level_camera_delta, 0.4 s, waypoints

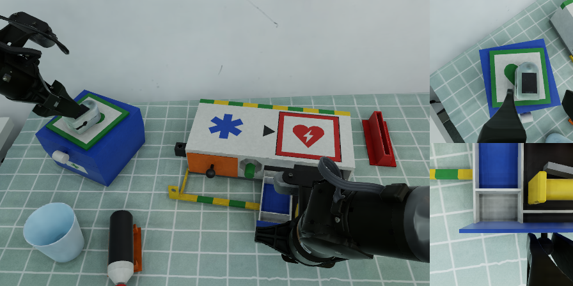R 111 514 242, 7 94 34, 98 -1 -18, 18. L -269 382 441, 32 87 39, 78 -1 -63, 61. Camera 557, -3 75 66, 100 4 0

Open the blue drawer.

R500500499500500500513 L500500500500500500501
